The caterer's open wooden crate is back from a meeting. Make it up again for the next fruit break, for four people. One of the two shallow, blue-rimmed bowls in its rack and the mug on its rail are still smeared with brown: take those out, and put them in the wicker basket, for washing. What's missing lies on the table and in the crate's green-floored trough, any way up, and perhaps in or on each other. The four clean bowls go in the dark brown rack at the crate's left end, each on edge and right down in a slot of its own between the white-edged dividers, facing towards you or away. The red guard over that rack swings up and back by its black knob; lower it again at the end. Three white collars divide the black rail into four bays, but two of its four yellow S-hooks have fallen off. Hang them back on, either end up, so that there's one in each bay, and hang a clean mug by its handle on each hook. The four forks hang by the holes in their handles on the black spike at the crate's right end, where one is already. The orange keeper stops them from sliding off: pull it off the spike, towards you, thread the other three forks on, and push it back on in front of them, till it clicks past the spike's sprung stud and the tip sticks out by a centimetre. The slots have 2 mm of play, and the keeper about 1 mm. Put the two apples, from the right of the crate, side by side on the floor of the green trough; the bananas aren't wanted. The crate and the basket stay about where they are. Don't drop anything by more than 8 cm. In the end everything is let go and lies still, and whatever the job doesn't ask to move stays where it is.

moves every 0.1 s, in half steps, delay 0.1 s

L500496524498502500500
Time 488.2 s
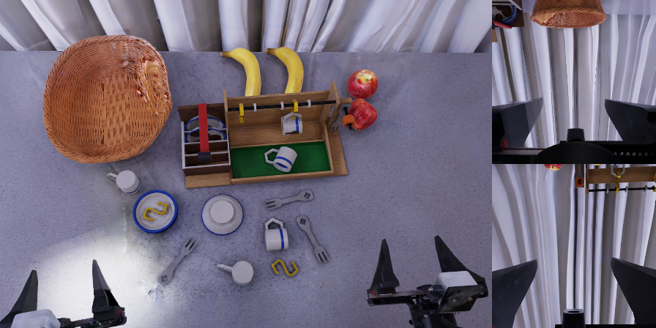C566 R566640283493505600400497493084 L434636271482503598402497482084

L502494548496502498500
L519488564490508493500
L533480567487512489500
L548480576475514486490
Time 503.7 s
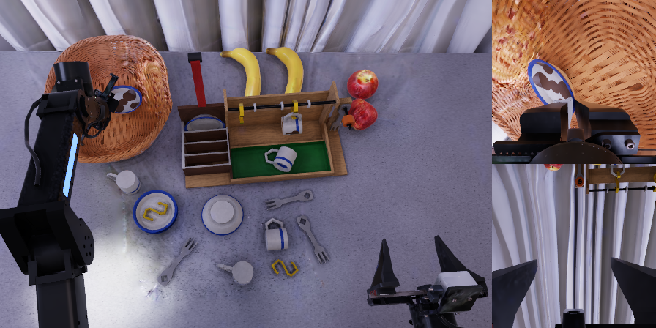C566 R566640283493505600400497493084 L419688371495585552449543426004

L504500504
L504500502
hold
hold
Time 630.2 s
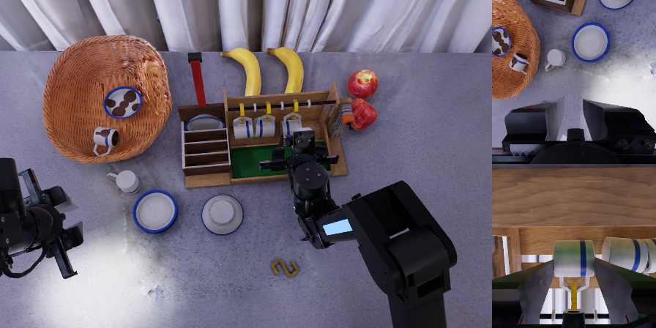C566 R528683353491521597400499491044 L428650294506593537540531414024

R502498502508500501490
hold
hold
hold
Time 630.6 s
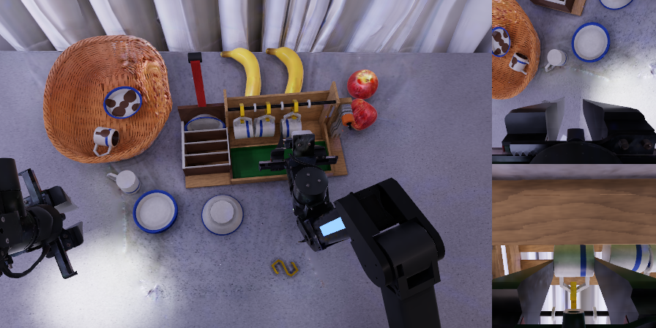C566 R528683353491518598400499491044 L428650294506593537540531414024

hold
hold
hold
hold
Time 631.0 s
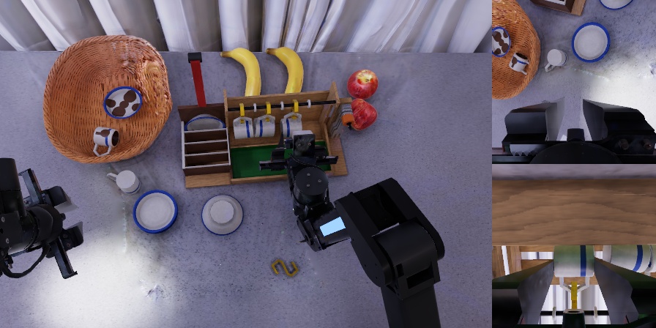C566 R529683353491517598400499491044 L428650294506593537540531414024

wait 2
R500502500500500500514 L518508497502522504500
R500502500500500500510 L537514495501542508500
R500500500500500500508 L567526487505576514500
L583534484507598519500
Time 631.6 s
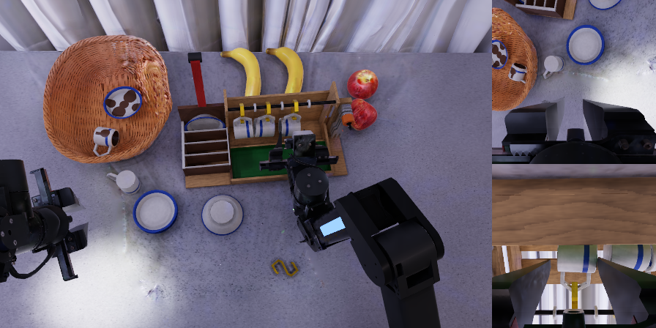C566 R529682353491517598400499491053 L434653293510593536518534408024

R502500476 L596538483510614521505
R504496454 L598538483512620521505
R511482437498498496500 L598538483516622521505
R517466433500498496500 L596540483521622520500
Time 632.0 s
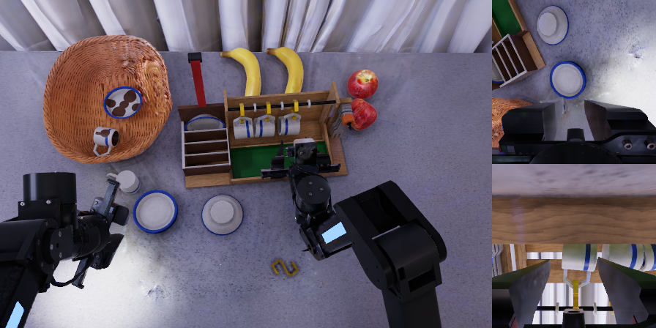C566 R530683345491520598400500491053 L452660290522593530448537423029

R543450431495496486500 L598540483523622518500
R563440431490494475500 L597538485525624514500
R582432430484494469500 L597538485527624512505
R586436422479492466500 L598538483527622510505
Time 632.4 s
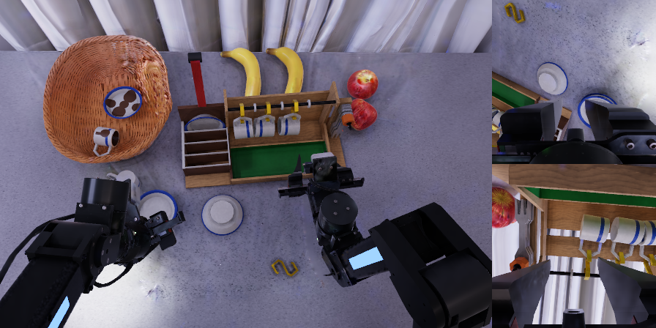C566 R542671332492525597401512489053 L470667286533592522408536487032

R587440416475492466500 L600538482530620506505
R587444414472492468500 L600536484532620504500
R583450416472494472500 L601532488536620499500
R579454416470496474500 L601532488536620497500
